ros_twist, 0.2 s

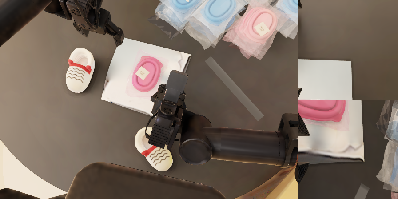R 364 -7 61, 60 -1 -80, -3 -100 0, 39. L 451 266 93, 0 0 -100, -1 -100 0, 103. Camera 164 12 824, 18 6 -98, 30 -95 0

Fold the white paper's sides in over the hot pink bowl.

right_twist: {linear: {x: -0.023, y: -0.041, z: -0.001}, angular: {x: -0.03, y: -0.08, z: 0.00}}
right_gripper: {position: 0.034}
left_twist: {linear: {x: -0.005, y: -0.009, z: -0.007}, angular: {x: -0.03, y: 0.02, z: 0.00}}
left_gripper: {position: 0.103}
